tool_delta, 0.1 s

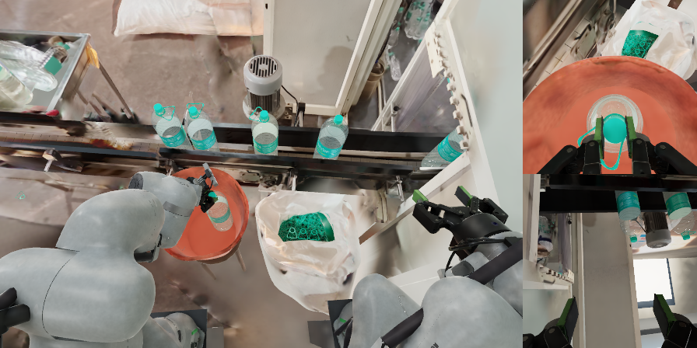R 368 579 245, -9 54 83, -100 -2 -9, 87. L -178 1002 410, 44 86 27, 51 1 -86, 27. Camera 1115, 0 89 45, 100 0 0

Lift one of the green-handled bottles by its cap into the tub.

L493495520499498500473
